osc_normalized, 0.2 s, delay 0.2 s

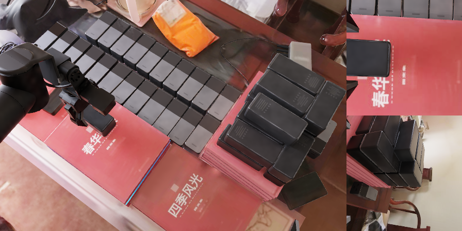R 355 -231 240, 95 12 -28, 12 -99 0, 107. L 505 365 124, -7 -16 -99, -94 35 1, 69. Camera 207 55 994, 37 10 -92, 25 -97 0

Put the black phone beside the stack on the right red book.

[0.000, 0.000, 0.000, 0.000, 0.000, 0.000, -1.00, 0.001, -0.003, 0.007, 0.000, 0.000, 0.000, -0.29]
